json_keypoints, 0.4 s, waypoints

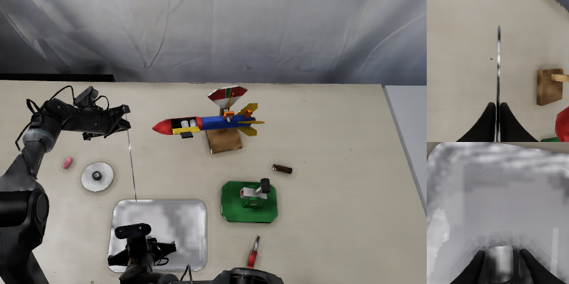R 185 140 22, 57 11 -82, 20 -98 0, 27. L 480 201 139, 37 -54 -76, 15 -77 62, 2. Camera -4 -3 926, 48 -5 -88, -2 -100 4
{"right": {"points": [117.6, 126.1, 120.1, 180.8, 162.6, 22.0, 190.2, 116.7, 22.2]}, "left": {"points": [436.2, 265.8, 229.9, 482.0, 192.6, 145.9, 478.7, 209.1, 132.5]}}

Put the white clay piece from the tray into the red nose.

{"right": {"points": [119.4, 127.3, 121.1, 183.5, 159.7, 23.1, 191.1, 122.2, 23.2]}, "left": {"points": [436.3, 265.7, 229.9, 481.9, 193.1, 145.4, 478.9, 208.4, 132.9]}}
